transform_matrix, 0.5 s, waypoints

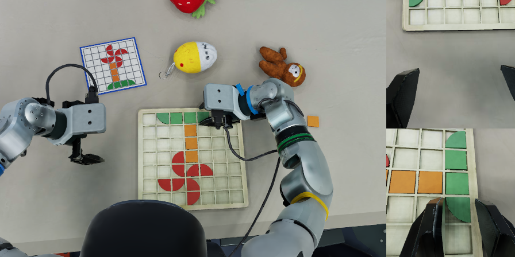R 335 -122 20, 12 69 -72, 99 -6 11, 33. L 286 91 66, 2 -57 -82, -100 3 -5, 81. Camera 1 1 850, 34 -11 -93, -11 -99 7
right matrix: -0.036 0.992 0.120 0.335 0.723 -0.057 0.688 -0.122 0.690 0.111 -0.716 0.020; gripper: 0.033
left matrix: -0.053 -0.998 0.019 0.286 -0.821 0.033 -0.570 0.091 0.569 -0.046 -0.821 0.066; gripper: 0.081

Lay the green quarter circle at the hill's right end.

right matrix: -0.036 0.991 0.126 0.322 0.725 -0.061 0.686 -0.146 0.688 0.116 -0.717 0.065; gripper: 0.073
left matrix: -0.054 -0.998 0.019 0.286 -0.821 0.033 -0.569 0.091 0.568 -0.046 -0.822 0.066; gripper: 0.082
